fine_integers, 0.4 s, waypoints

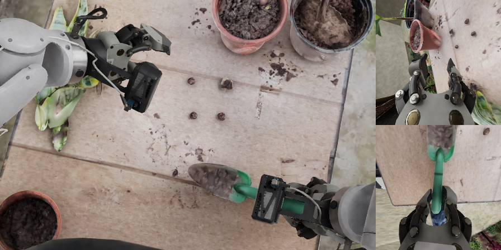R 298 -157 65, 1 44 -90, 100 -2 0, 23. L 479 117 129, 42 -70 -58, -69 17 -70, 45. Camera 202 -6 1024, 19 5 -98, 25 -97 0
29820,-15732,6477,-19903,-19471,-4569,2326,47946,11742,12899,14254,-23970,14416,4461

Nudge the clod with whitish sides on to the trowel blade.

40807,-18351,9017,-20396,-20619,-2772,0,48559,5631,9597,8075,-28029,12697,4503
